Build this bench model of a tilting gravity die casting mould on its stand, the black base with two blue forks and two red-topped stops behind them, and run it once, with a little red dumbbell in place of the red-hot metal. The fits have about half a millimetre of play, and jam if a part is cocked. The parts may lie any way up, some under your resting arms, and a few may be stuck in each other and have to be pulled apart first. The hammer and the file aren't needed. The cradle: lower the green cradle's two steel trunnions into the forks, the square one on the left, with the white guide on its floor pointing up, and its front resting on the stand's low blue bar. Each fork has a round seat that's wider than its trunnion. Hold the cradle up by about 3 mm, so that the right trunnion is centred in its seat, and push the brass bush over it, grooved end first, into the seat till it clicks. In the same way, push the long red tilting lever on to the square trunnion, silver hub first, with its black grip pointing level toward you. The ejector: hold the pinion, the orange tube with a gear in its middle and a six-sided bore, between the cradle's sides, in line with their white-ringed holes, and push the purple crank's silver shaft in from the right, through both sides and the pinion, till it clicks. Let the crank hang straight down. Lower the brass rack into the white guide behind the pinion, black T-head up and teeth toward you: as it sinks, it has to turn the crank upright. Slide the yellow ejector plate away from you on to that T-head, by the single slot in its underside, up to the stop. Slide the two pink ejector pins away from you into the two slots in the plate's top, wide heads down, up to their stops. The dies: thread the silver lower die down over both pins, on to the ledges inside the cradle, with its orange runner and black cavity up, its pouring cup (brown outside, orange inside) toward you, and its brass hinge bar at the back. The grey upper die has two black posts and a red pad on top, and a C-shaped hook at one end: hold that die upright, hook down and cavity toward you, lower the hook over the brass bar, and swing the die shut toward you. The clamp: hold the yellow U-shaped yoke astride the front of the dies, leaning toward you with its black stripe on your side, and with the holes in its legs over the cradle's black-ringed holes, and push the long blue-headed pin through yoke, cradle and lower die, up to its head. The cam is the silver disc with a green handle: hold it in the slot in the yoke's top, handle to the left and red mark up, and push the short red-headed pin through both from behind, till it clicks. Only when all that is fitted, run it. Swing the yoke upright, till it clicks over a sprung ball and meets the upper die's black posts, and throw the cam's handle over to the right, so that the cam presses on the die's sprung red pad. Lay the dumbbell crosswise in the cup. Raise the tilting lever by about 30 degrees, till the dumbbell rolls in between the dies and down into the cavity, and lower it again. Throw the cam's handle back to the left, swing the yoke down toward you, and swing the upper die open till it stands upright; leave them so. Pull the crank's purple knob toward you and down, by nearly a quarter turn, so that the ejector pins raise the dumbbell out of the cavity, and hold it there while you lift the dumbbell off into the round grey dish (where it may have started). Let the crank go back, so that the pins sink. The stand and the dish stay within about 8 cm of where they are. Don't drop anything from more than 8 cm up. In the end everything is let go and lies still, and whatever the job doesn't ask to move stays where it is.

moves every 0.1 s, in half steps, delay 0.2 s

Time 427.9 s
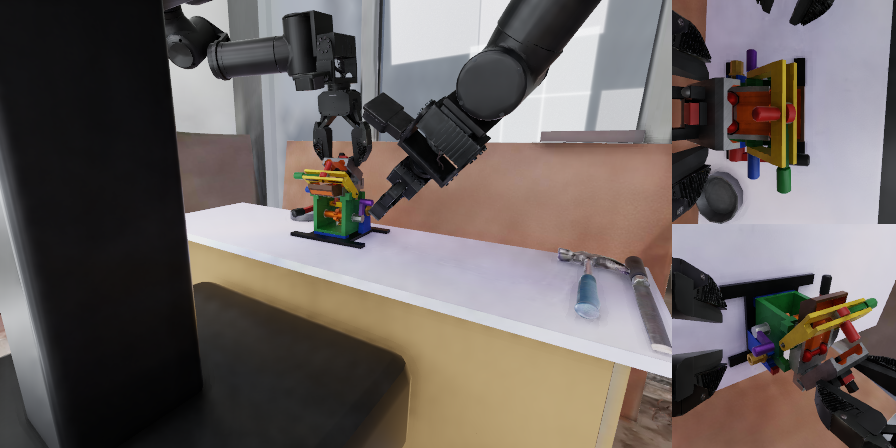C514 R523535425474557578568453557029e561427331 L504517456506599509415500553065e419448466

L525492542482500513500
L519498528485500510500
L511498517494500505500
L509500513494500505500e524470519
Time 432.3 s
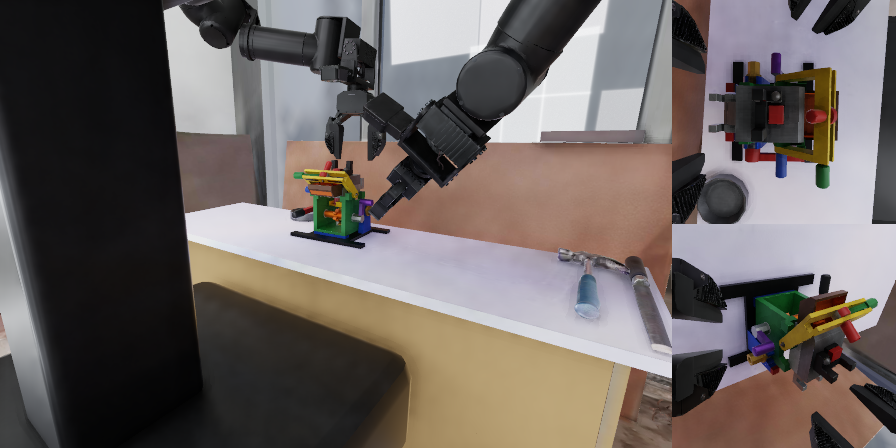C514 R523535426474557578568453557029e561427331 L510516464498600497414500552080e431434478

L469508458528500484500e451524486
L471508457528500484500e460522484
L473508460524502485500
L475508464519502489500
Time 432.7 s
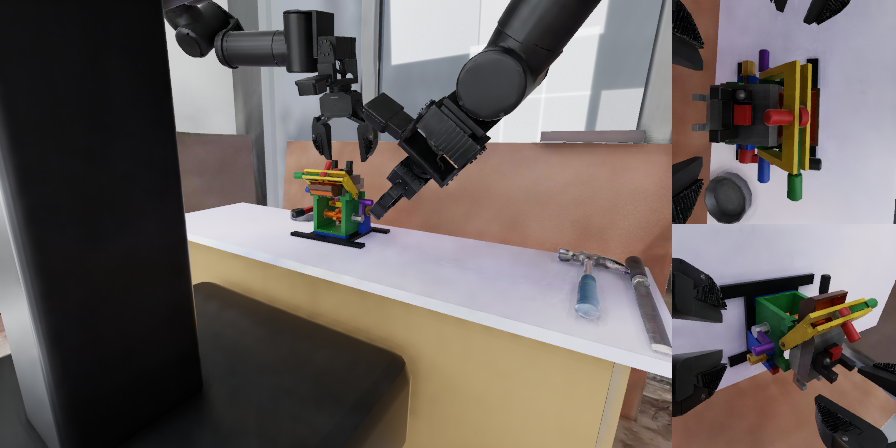C514 R523535426474557578568453557029e561427331 L505517457512598519414501551083e420440475

L479506476516502491500
L487504482509502495500
L487504488507500496500
L491502489509498495500
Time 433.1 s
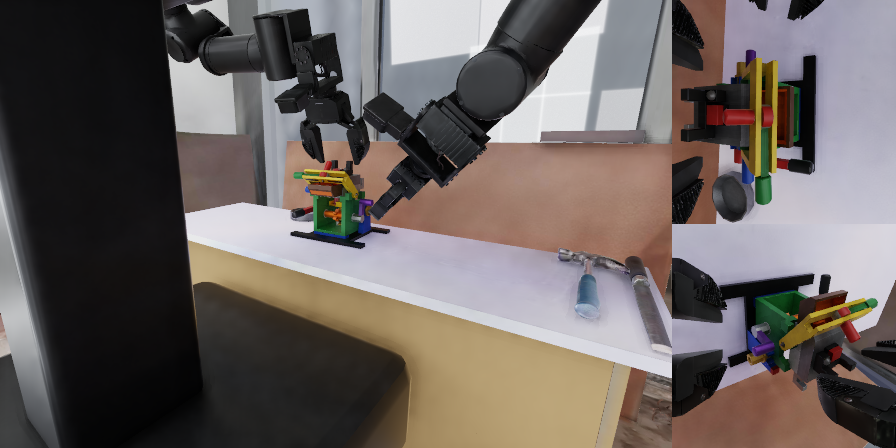C514 R523535426474557578568453557029e561427331 L502518452521593532415501553082e416444471

L488504486507500496500
L491504487507502496500
L491502487507500496500
L491502487506500495500
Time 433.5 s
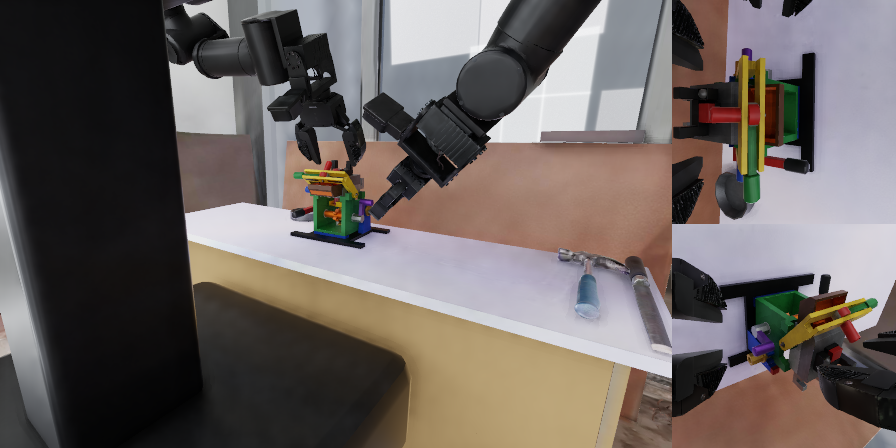C514 R523535426474557578568453557029e561427331 L501518450524590538415500553082e414446469

L493502485506500495500
L494502492
L496502495
hold
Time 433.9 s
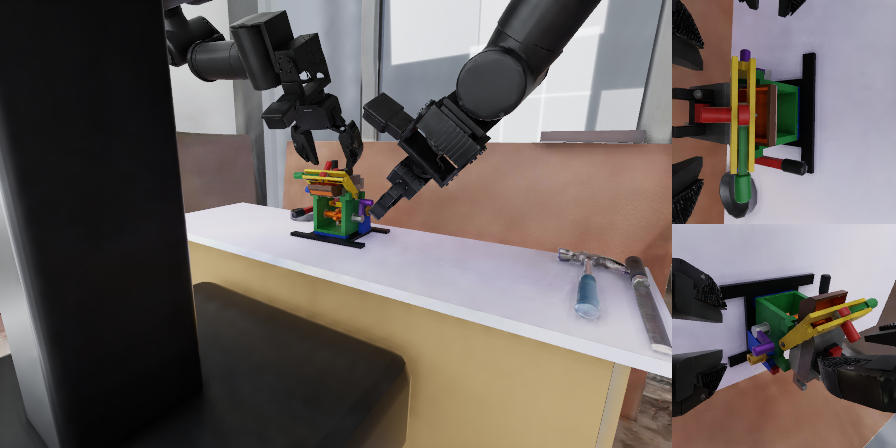C514 R523535426474557578568453557029e561427331 L499519448527587542415501553082e413448467

hold
L500504503
L503508503
L504510505
L504510505
